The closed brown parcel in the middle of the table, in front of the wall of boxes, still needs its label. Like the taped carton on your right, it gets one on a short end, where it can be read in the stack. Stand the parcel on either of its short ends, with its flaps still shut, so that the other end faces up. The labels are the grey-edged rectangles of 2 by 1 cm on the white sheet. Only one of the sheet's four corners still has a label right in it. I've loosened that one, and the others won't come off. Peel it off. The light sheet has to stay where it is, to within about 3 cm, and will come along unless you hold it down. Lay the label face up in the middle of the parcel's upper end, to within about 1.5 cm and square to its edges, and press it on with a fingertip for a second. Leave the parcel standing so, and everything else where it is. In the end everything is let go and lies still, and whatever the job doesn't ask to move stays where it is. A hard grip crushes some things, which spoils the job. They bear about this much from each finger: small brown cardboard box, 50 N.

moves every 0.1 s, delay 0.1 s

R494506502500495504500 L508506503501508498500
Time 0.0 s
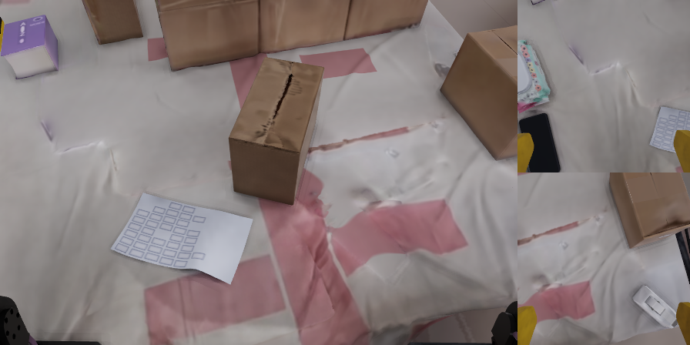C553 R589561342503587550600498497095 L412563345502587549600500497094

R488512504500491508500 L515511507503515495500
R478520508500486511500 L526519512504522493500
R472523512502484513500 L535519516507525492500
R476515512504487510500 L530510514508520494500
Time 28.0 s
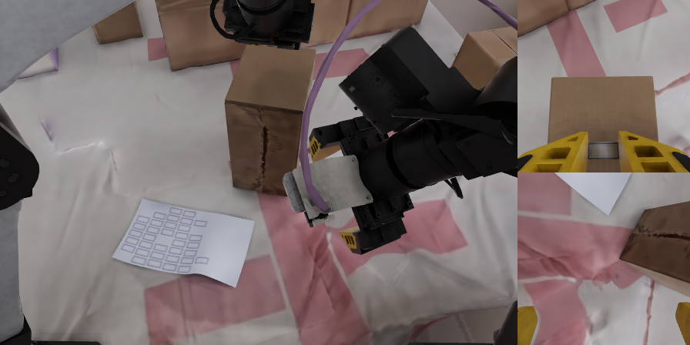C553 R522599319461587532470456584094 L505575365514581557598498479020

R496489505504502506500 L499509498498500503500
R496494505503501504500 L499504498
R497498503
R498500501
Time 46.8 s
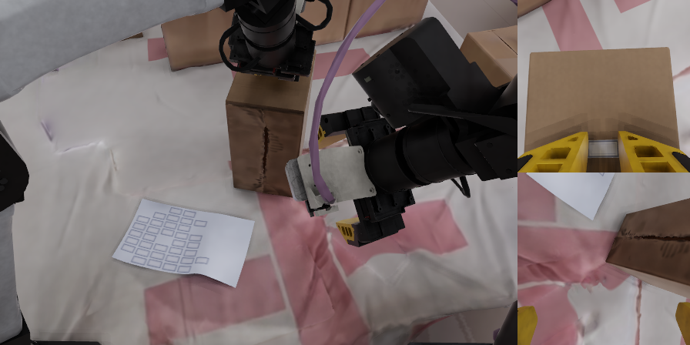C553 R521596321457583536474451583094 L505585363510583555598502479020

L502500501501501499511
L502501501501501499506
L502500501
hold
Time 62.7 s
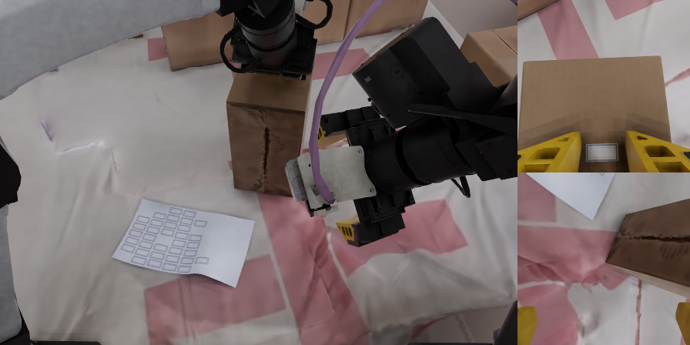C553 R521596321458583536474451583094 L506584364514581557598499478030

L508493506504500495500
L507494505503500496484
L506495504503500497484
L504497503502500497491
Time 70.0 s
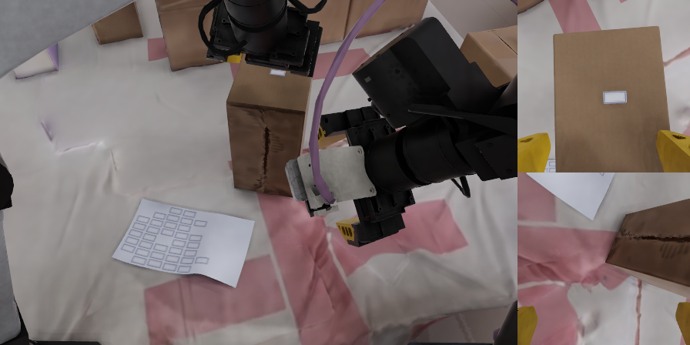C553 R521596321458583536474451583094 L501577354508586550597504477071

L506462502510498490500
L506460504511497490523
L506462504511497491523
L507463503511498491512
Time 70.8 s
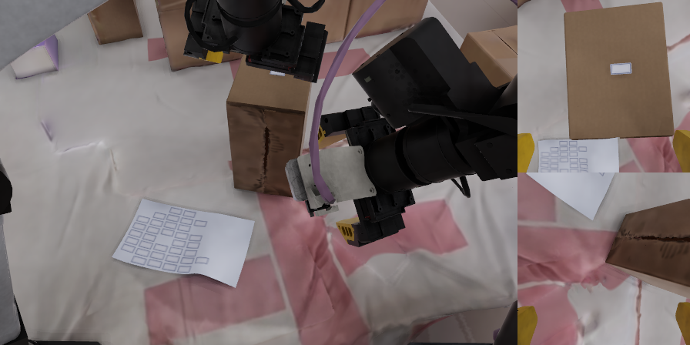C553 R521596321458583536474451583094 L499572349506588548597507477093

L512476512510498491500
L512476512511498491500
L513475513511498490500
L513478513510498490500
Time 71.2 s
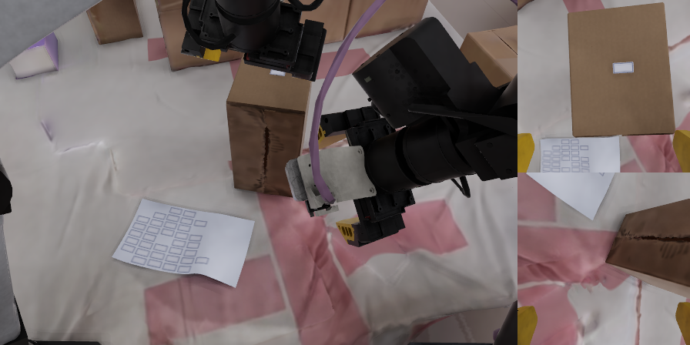C553 R521596321458583536474451583094 L498571349506587550597507477093

L512481511508498491500
L509487508506499493500
L506492505504500496500
L504497502
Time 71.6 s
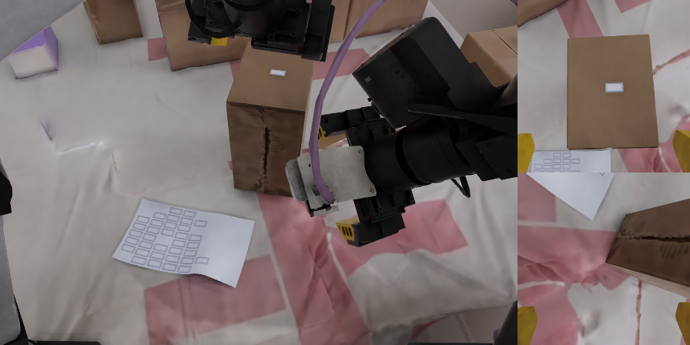C553 R521596321458583536474451583094 L501567352511582556598501479093

hold
hold
hold
L499501499
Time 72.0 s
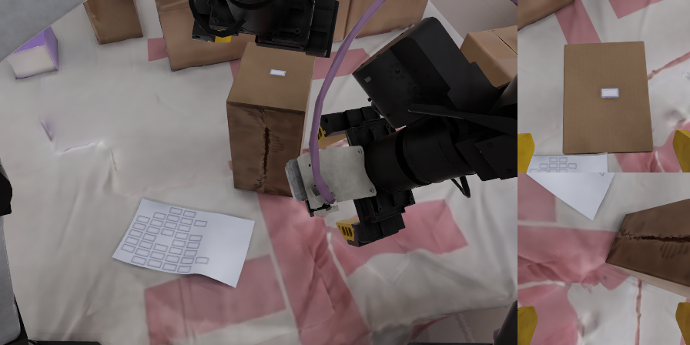C553 R521596321458583536474451583094 L502566352512582556598501479093

L499501499
L499501499
L499501499
L499501499
L499501499
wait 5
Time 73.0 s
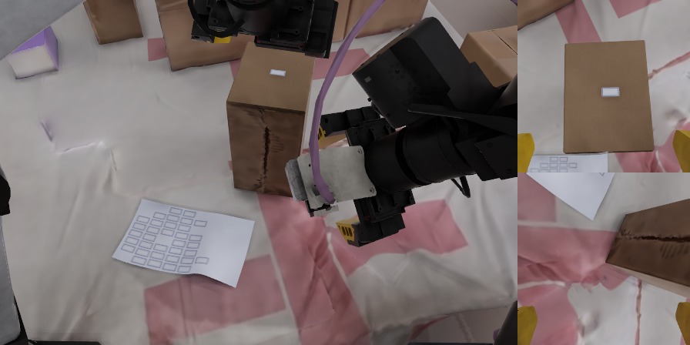C553 R521596321458583536474451583094 L502566352511582556598501479093

hold
hold
hold
hold
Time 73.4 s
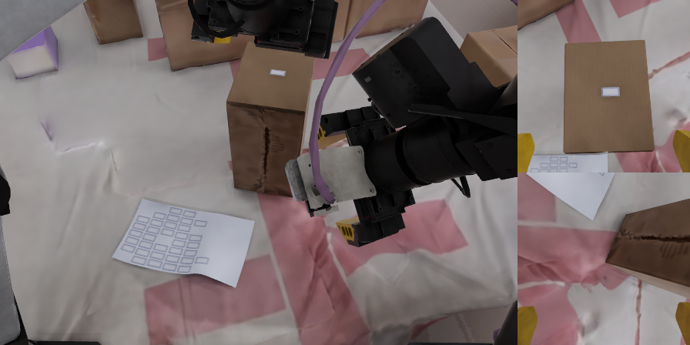C553 R521596321458583536474451583094 L502566352511582556598501479093

hold
hold
hold
hold
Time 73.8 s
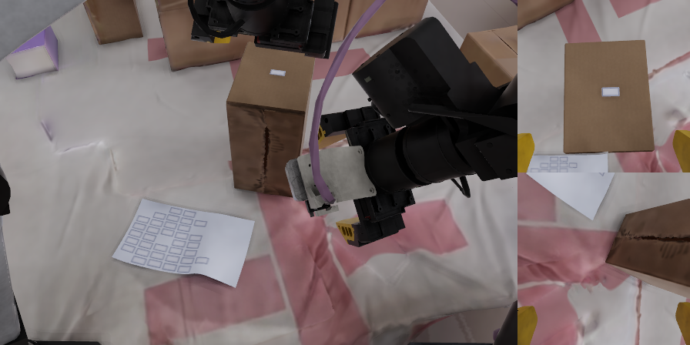C553 R521596321458583536474451583094 L502566352511582556598501479093

hold
hold
hold
hold
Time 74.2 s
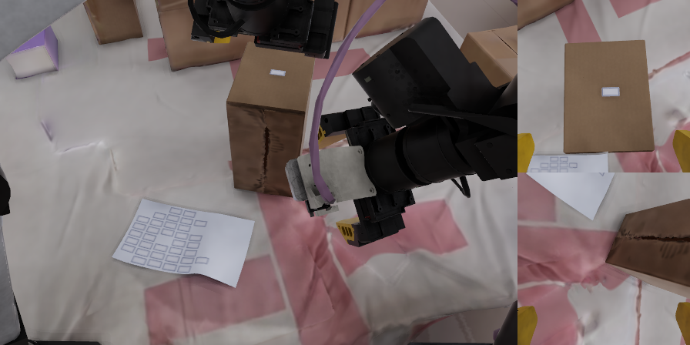C553 R521596321458583536474451583094 L502566352511582556598501479093

done
